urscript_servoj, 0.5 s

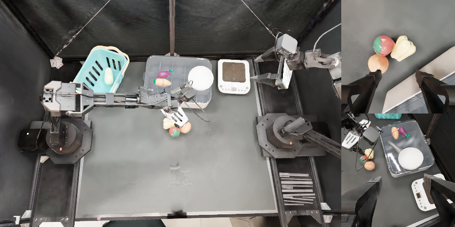R joints -61 -50 29 32 71 -42, 138 -270 371, 27 74 -62, 95 -32 3, 71. L joints 6 20 0 6 63 -37, 71 6 104, 9 -12 -99, 75 66 -1, 67. Camera -271 22 1069, 35 -1 -94, -3 -100 0
servoj([-1.0603, -0.8768, 0.4976, 0.5559, 1.2448, -0.7298]) # right
rq_move(0) # right
servoj([0.1081, 0.3513, 0.0003, 0.1124, 1.1061, -0.6521]) # left
rq_move(13) # left

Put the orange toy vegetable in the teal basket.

servoj([0.0568, 0.4243, -0.0864, 0.1216, 1.0954, -0.6248]) # left
rq_move(11) # left
